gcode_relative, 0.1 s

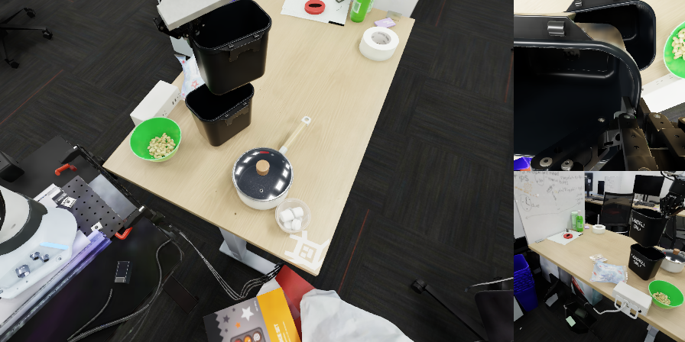R 533 -61 357, 13 14 -98, -94 33 -8, 8. Camera 210 -522 781, 34 29 -89, 64 -77 -1

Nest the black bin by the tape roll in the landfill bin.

G91 G1 X-11.2 Y-0.8 Z-1.5 A0.1 B0.3 C1.8 S0.0
